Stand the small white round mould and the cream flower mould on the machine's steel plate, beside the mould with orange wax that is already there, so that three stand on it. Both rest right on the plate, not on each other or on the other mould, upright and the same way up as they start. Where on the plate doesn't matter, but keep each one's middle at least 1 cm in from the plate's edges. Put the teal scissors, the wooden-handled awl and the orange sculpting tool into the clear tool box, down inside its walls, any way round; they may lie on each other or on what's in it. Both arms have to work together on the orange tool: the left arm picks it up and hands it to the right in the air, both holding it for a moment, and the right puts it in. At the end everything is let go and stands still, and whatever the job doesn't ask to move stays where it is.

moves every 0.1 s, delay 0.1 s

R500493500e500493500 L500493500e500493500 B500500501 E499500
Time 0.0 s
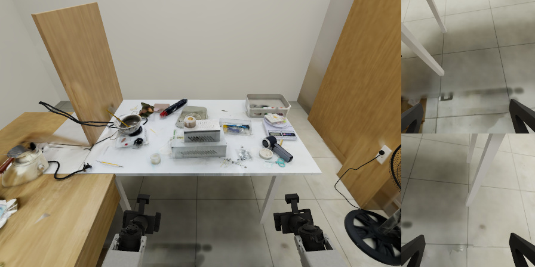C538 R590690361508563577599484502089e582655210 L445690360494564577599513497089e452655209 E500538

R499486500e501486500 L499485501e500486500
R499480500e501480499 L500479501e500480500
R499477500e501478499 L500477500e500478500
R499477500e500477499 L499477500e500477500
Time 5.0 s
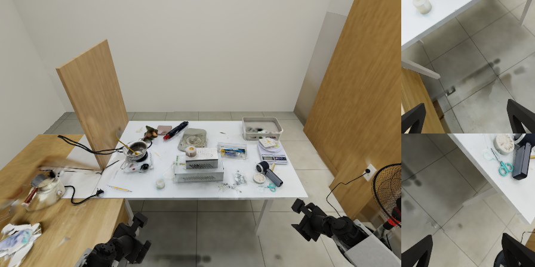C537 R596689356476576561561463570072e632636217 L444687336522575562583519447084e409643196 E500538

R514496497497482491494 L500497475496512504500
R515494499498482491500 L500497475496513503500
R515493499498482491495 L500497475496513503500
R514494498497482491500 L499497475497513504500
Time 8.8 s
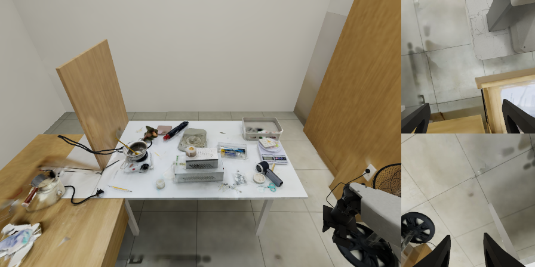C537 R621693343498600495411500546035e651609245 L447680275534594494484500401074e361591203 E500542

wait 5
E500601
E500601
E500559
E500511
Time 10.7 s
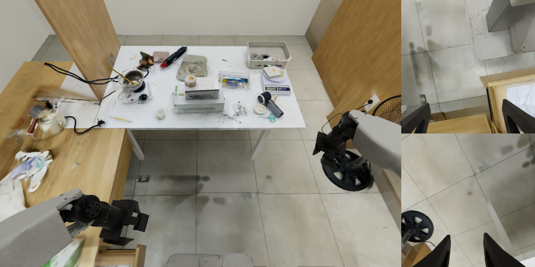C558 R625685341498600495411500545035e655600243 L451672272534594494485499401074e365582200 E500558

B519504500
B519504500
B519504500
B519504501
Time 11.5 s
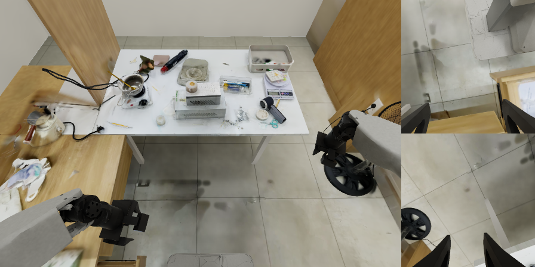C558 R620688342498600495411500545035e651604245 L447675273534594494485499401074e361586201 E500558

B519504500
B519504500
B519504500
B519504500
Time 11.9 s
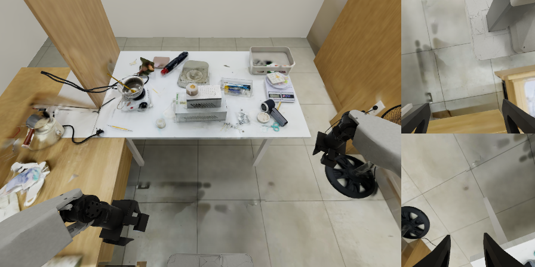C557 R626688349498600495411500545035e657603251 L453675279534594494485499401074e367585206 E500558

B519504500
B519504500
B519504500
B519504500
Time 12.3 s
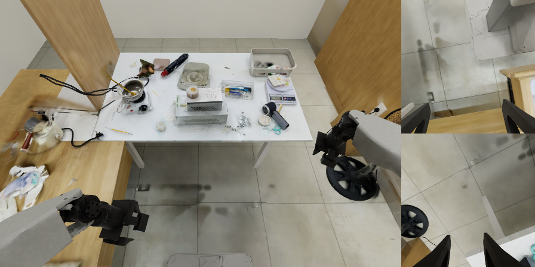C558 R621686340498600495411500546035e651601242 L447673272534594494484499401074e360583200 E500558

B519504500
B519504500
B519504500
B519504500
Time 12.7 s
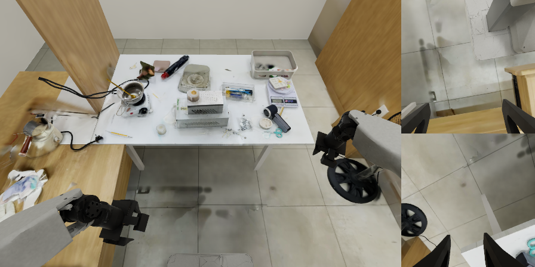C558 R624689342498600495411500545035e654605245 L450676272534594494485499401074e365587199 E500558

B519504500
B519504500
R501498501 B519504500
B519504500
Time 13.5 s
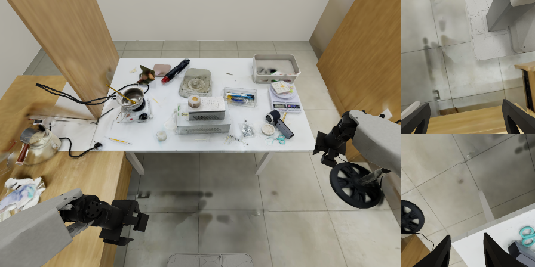C557 R623684345498600495411500545035e654600247 L449672275534594494485499401074e364582201 E500558

B519504500
B519504500
B519504500
B519504500
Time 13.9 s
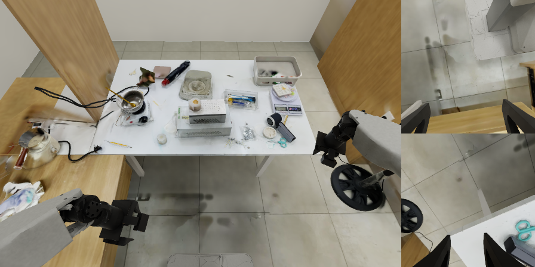C558 R621686341498600495411500545035e651602243 L447673272534594494484499401074e361584200 E500558

B519504500
B519504500
B519504500
B519504500
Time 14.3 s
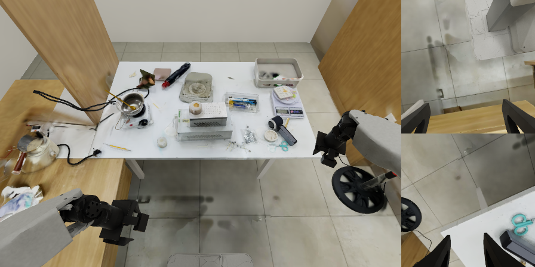C558 R621686341498600495411500546035e651602244 L447674273534594494484499401074e361584201 E500558

B519504500
B519505500
B519505500
B520504500
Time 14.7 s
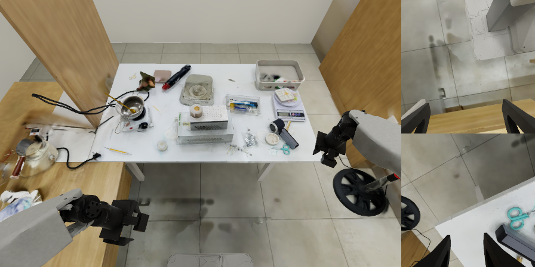C558 R624689338498600495411500545035e655605240 L450677268534594494485499401074e365587195 E500558

B520504500
B519504500
B519504500
B519504500
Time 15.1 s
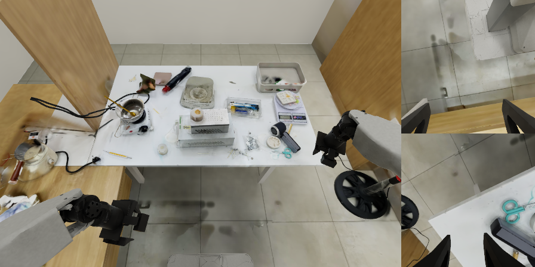C557 R622685342498600495411500545035e653601244 L449673273534594494485499401074e362583200 E500558

B519504500
B519504500
B519504500
B519504500
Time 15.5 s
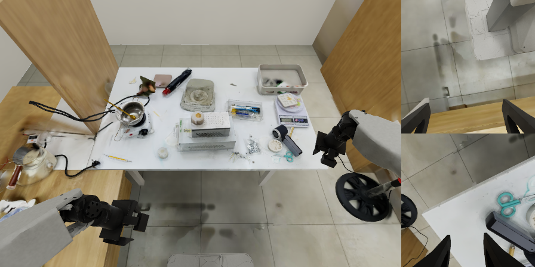C557 R624687345498600495411500545035e655603247 L451675275534594494485499401074e365585202 E500558

B519504500
B519504500
B519504500
B519504500
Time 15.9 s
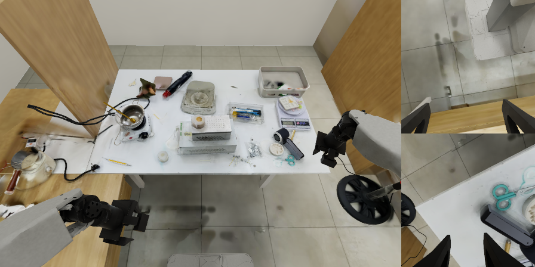C558 R622687342498600495411500545035e653603244 L449675272534594494485499401074e363585199 E500558

B519504500
B519504500
B519504500
B519504500
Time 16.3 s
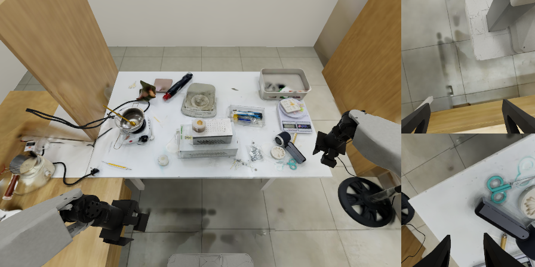C558 R624687343498600495411500545035e654603246 L450675274534594494485499401074e365585201 E500558

B519504500
B519504500
B519504500
B519504500
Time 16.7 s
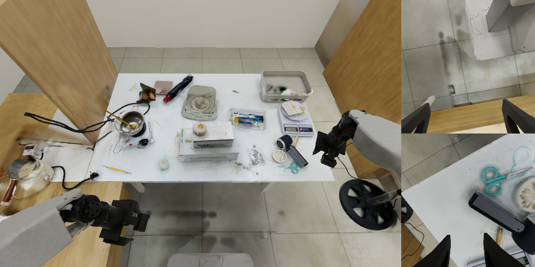C558 R620688347498600495411500545035e651603250 L447675278534594494485499401074e361586205 E500558

B519504500
B519504500
B519504500
B519504500
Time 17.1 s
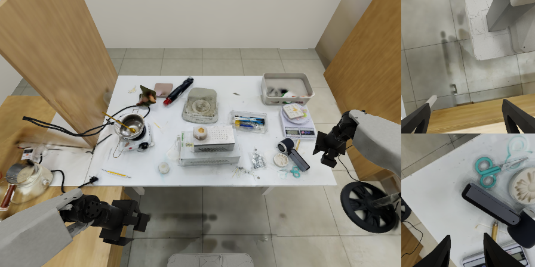C558 R622688343498600495411500545035e653604245 L449676273534594494485499401074e363586200 E500558

B519504500
B519504500
B519504500
B519504500
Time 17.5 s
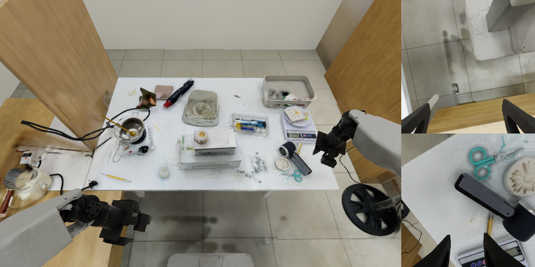C558 R621686343498600495411500546035e651602245 L447674275534594494484499401074e361584202 E500558

B519504500
B519504500
B519504500
B519504500
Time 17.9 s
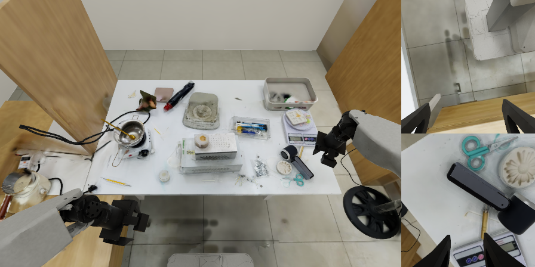C558 R622690339498600495411500546035e652606242 L448678271534594494484499401074e362588199 E500558

B519504500
B519504500
B519504500
B519504500
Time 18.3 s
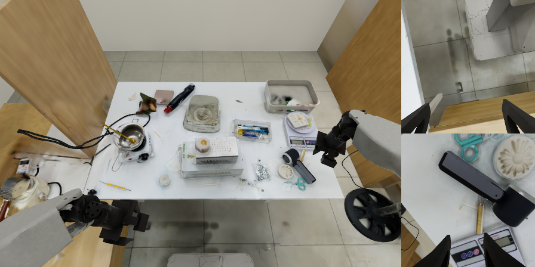C557 R628682342498600495411500546035e658598244 L454669274534594494484499401074e367580202 E500558

B519504500
B519504500
B519504500
B519504500
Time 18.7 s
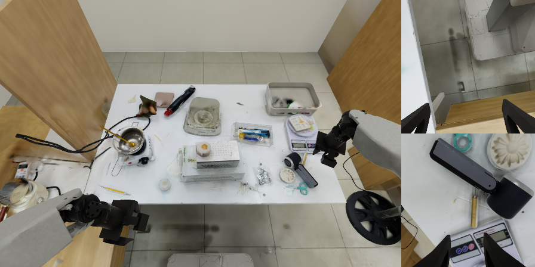C558 R622685344498600495410500544035e653600247 L449672274534594494485499401074e364582200 E500558

B519504500
B514504500
B509503500
B505502500
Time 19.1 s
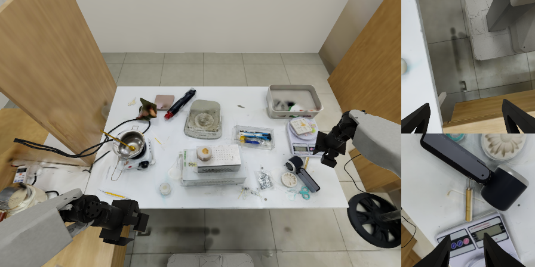C558 R621686341498600495411500545035e652602243 L447674271534594494485499401074e362584198 E500558

hold
hold
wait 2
R501508501502500502500
R502517502503500505500
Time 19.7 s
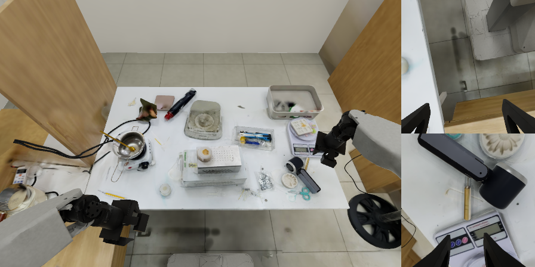C557 R621687344496600497411498545035e652604245 L448675273534594494485499401074e362585200 E500558

R506528502503501507495
R507535500503501508495
R505527498502500505500e499499502
R502522498501500504500e500496505
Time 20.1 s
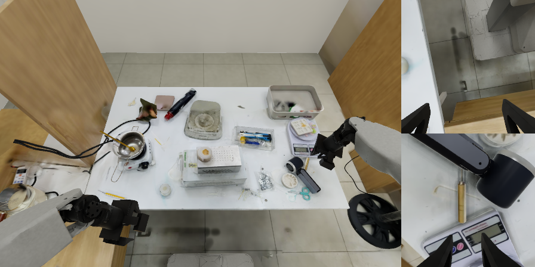C557 R623700344486599501412487545030e651606244 L448675273534594494485499401074e362585200 E500558

R503517504502500504500
R508510511504501503500
R505507505
R499509500e500496506
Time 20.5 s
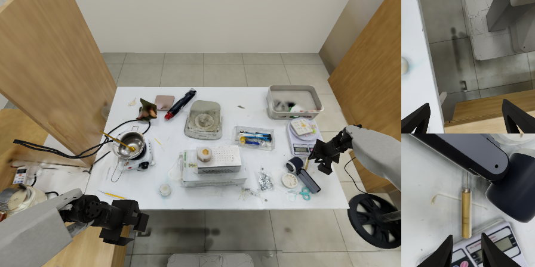C557 R625705345482598504412482545030e650606246 L448675273534594494485499401074e362585200 E500558

R496509501e500495508
R499507503
R501502507
R500501505
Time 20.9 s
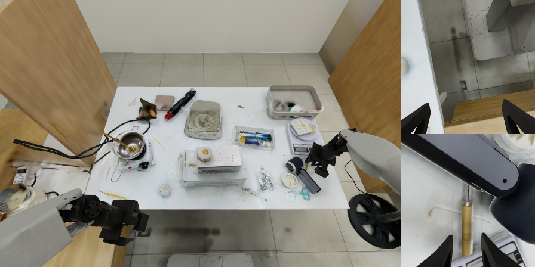C557 R624709345482598503412482544030e649606247 L448675273534594494485499401074e362585200 E500558

R498504502e501494506
R498505501e501494507
R500503503
R502498506
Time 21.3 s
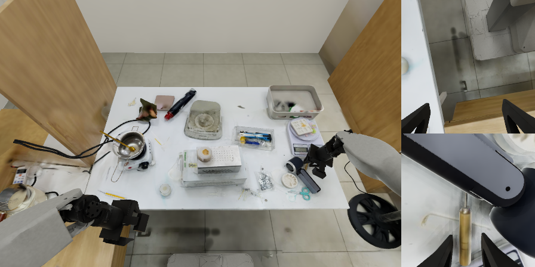C557 R622712344481598503412482544030e649606249 L448675273534594494485499401074e362585200 E500558

R502498503
R500499502
R499498502
R500498501
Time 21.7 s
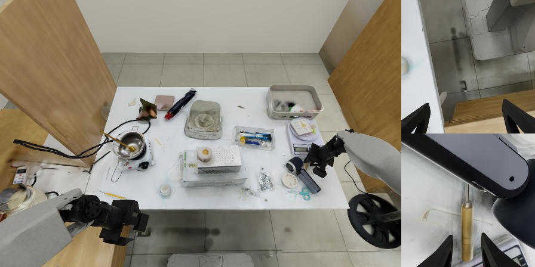C557 R623712345482598503412482544030e649606249 L448675273534594494485499401074e362585200 E500558

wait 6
R500500501
R500501501
R499502501
R499503500
R499503500e501493506
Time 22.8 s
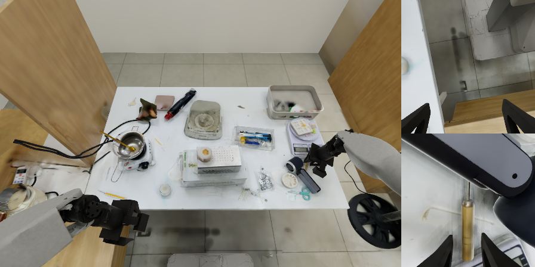C557 R623713345482598504412482544030e648605250 L448675273534594494485499401074e362585200 E500558

R499503500e502492507
R500498502500500501476
R501497502500501501476
R500500499500501501489
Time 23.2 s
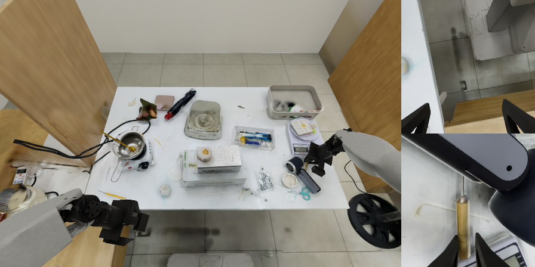C557 R622713347481598505412481544010e648604252 L448675273534594494485499401074e362585200 E500558

hold
R500500498
R500500498
R505498497
R511497496
R524496496
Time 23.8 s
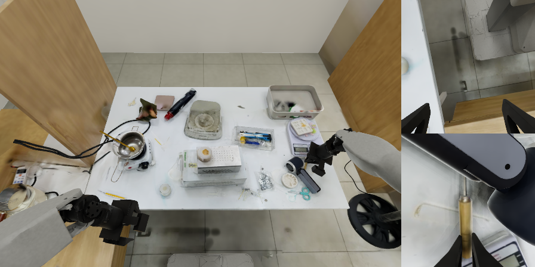C557 R623712347481598505412480544010e649603251 L448675273534594494485499401074e362585200 E500558

R534497495
R537486497
R533475498e516475499
R515458504499502499490e519469498
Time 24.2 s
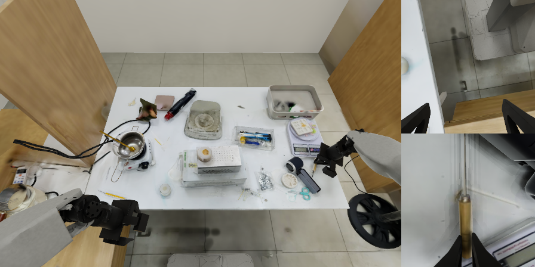C557 R635710344481598503412482544010e652599250 L448675273534594494485499401074e362585200 E500558

R501441515500505499490
R483450523501510500491
R474469523500515500491
R476488512498511500491
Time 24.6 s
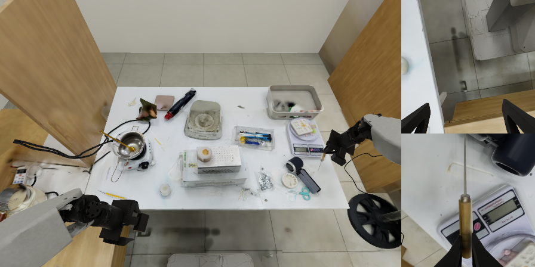C557 R634691352484599507420483557010e656592251 L448675273534594494485499401074e362585200 E500558

R469496509498511501491
R467495514497515500491
R475495511498511500491
R471493514499510501491
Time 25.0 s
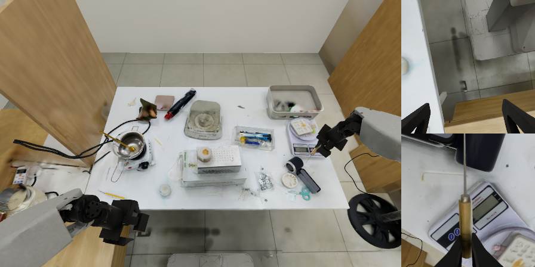C557 R623691355486599504430487570010e653594255 L448675273534594494485499401074e362585200 E500558

R469491517498515500491
R478493514499511500491
R471493516499511501491
R469493515497515500491
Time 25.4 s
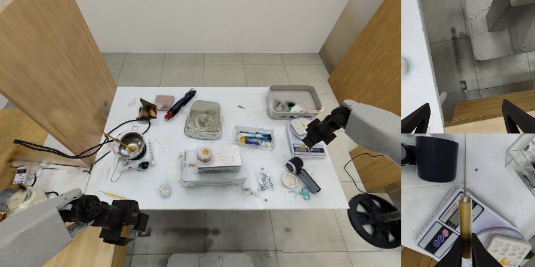C557 R614688360487599505444488582010e649597259 L448675273534594494485499401074e362585200 E500558

R477494512498511500491
R471492516500511501491
R470492516498515500491
R477493512498511500491
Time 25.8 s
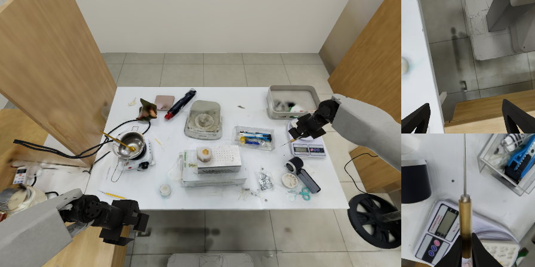C557 R606686365491599504462492592010e644600264 L448675273534594494485499401074e362585200 E500558

R471493515499510501491
R469493516498515500491
R477494513498512500491
R471492514498511501491
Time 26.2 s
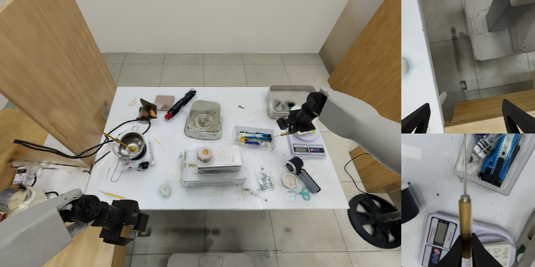C557 R596684371492600504478494597010e637603270 L448675273534594494485499401074e362585200 E500558

R469491516497515500491
R477493514499511500491
R472492514499510501491
R474494513498512500491
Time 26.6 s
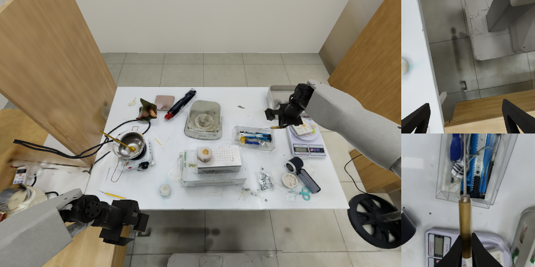C557 R587682375493600503495497600010e630605276 L448675273534594494485499401074e362585200 E500558

R477495513498512500491
R479501510499507500491
R485507506499505500491
R492512503499504500491
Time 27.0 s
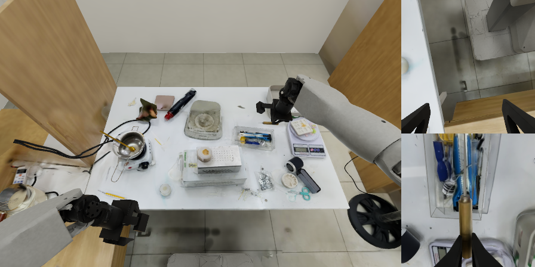C557 R579682380494600502508499600010e623606280 L448675273534594494485499401074e362585200 E500558

R494510502499503500491
R495508502
R494507502500502500491
R494507501
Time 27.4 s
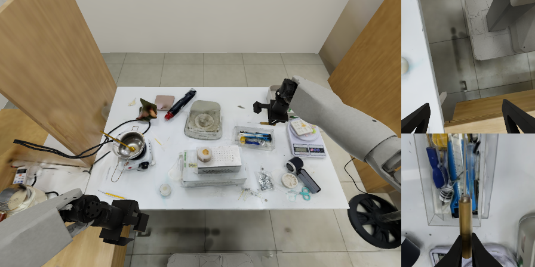C557 R578685381494600501512499599010e620608282 L448675273534594494485499401074e362585200 E500558

R495507501499502500491
R495507501
R496505500
R497502499
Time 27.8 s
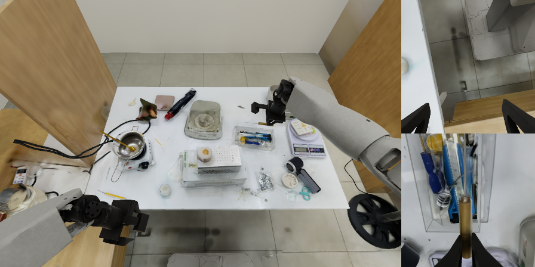C557 R577687382495600501513500599010e618608282 L448675273534594494485499401074e362585200 E500558

hold
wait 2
R498510500
R497518501
R495526501500499500491
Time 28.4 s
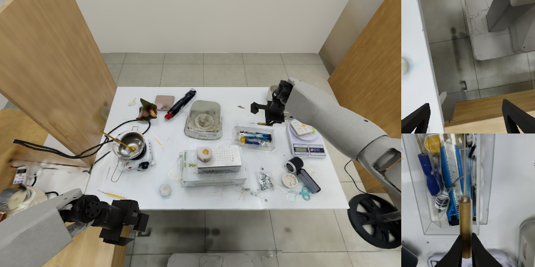C557 R577690382495600501514499599010e616610283 L448675273534594494485499401074e362585200 E500558

R493526499
R494522499499498500491
R496518499
R498514501
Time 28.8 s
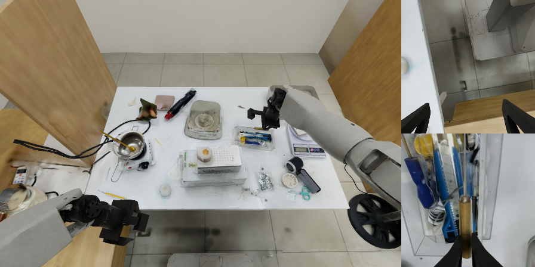C557 R575699382495600501512500599010e611612283 L448675273534594494485499401074e362585200 E500558

R498511500
R498508499
R499507499
R499507500
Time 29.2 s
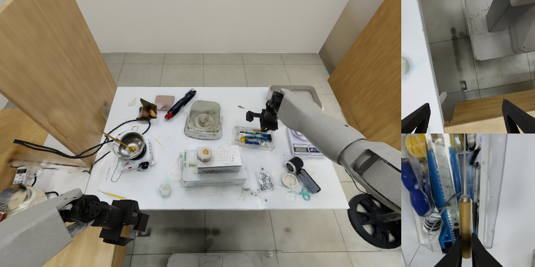C557 R575703383494600501512500599010e608614284 L448675273534594494485499401074e362585200 E500558

R499507500
R499505499
R498504499
R499504499
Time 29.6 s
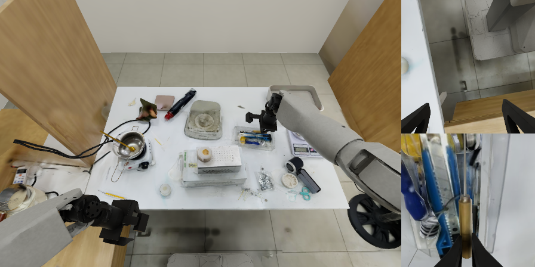C557 R575705383494600501512500599010e606614284 L448675273534594494485499401074e362585200 E500558

R499503499500499500514
R499502499500499500512
R500500499500500500510
hold
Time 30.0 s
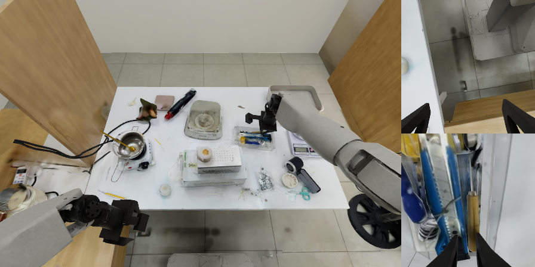C557 R575706383494600501512500599020e606614284 L448675273534594494485499401074e362585200 E500558

hold
hold
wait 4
R500486500 L501500508
R500473500 L502502516
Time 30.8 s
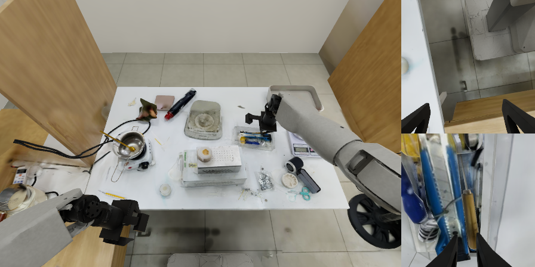C557 R574706382494600501512500599020e608614283 L448675273533594493484498401074e363587201 E500558

R503464496 L504503526501501499500
R509462492501500501500 L506503529
R510463491 L505502528
R511470483501500502505 L504501529
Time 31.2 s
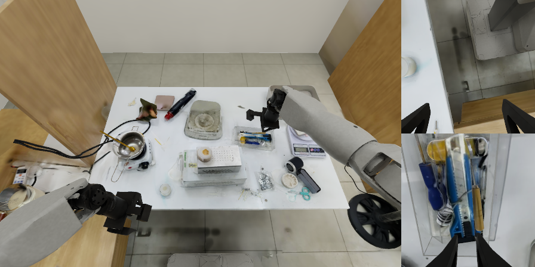C557 R575692379493600502511499599020e617612280 L449677282534594493483499401074e367595203 E500558

R510476473500499503505 L504502527
R509482467499499504500 L505503527501501499500
R513486465499500503500 L505502527
R512485465500500504500 L505502527
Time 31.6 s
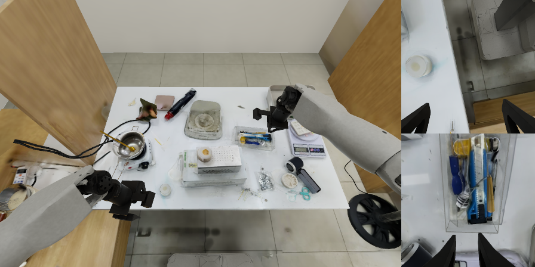C557 R577684369489599502510499599023e629609272 L450679291534594493482499402074e372604208 E500558

R510484465500500504500 L505502527501500499500
R511485465500500503506 L505502526
R511485465500500503506 L505503526500500498500
R510485465500499504500 L504503526
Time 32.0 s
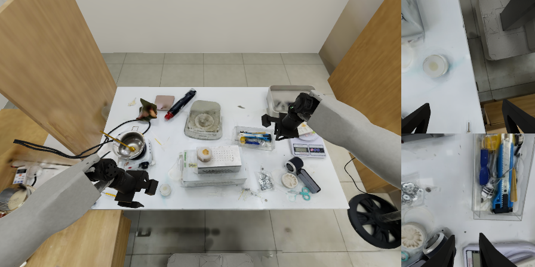C557 R580678356483599502510499600028e641606261 L451681301536593493482499402074e376610214 E500558

R511485466500499504500 L505505525
R511485466500500503500 L507508522501501499500
R510486468499500503500 L508508520
R507491478 L506505513
